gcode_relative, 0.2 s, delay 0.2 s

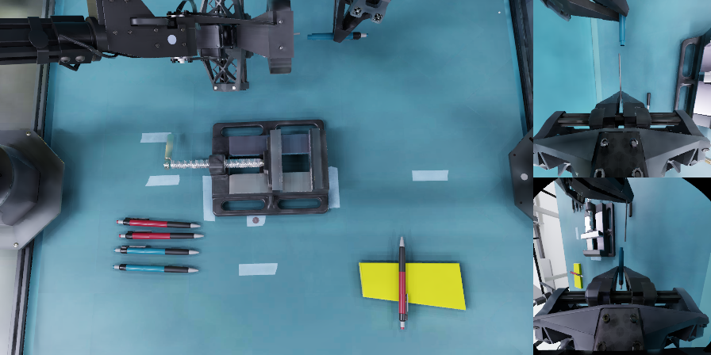R 219 -92 127, -48 33 -81, 86 1 -50, 9. L 221 49 111, 46 -34 -82, -87 0 -49, 0. Camera -156 1 782, 22 3 -98, -1 -100 -4

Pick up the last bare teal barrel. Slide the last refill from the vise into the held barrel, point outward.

T1 G91 G1 X-0.3 Y0.1 Z-0.2 A0.0 B0.0 C0.0 S0.0
T2 G91 G1 X0.5 Y-3.0 Z0.2
